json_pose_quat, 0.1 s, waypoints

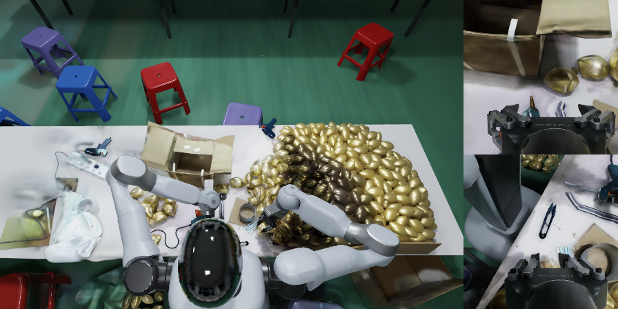R 253 -177 134, -19 37 -91, 89 45 0, 31. L 437 57 120, 45 -1 -89, 1 -100 1, 99. Camera -98 -47 1413, 52 0 -85, -1 -100 -1
{"right": {"position": [0.253, -0.177, 0.134], "rotation": [0.179, -0.513, -0.832, -0.109], "gripper": 0.031}, "left": {"position": [0.437, 0.057, 0.120], "rotation": [0.004, 0.972, 0.006, 0.234], "gripper": 0.099}}

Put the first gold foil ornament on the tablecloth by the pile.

{"right": {"position": [0.252, -0.176, 0.134], "rotation": [0.180, -0.513, -0.832, -0.109], "gripper": 0.030}, "left": {"position": [0.473, 0.027, 0.095], "rotation": [-0.001, 0.969, 0.017, 0.247], "gripper": 0.100}}
